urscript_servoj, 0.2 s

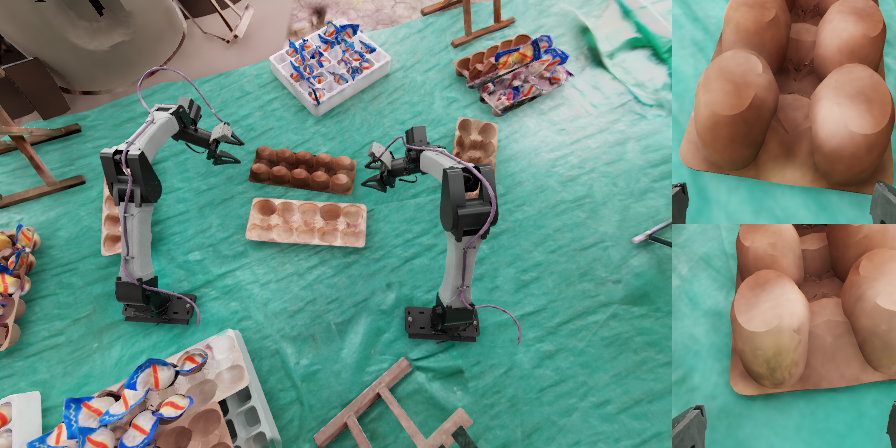R joints 9 130 88 -28 -57 -56, 437 -183 64, 4 86 -52, 98 -14 -16, 70. L joints -1 152 132 -70 57 85, 503 250 68, -1 -83 -55, -100 -3 6, 70. Camera -67 -127 888, 37 4 -93, 6 -100 -2
servoj([0.1654, 2.2698, 1.5310, -0.4905, -0.9891, -0.9802]) # right
rq_move(56) # right
servoj([-0.0223, 2.6505, 2.3082, -1.2166, 0.9871, 1.4834]) # left
rq_move(55) # left

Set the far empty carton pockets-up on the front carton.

servoj([0.1552, 2.3040, 1.5595, -0.4030, -1.0077, -1.0630]) # right
rq_move(55) # right
servoj([-0.0113, 2.7016, 2.3596, -1.2555, 1.0117, 1.5840]) # left
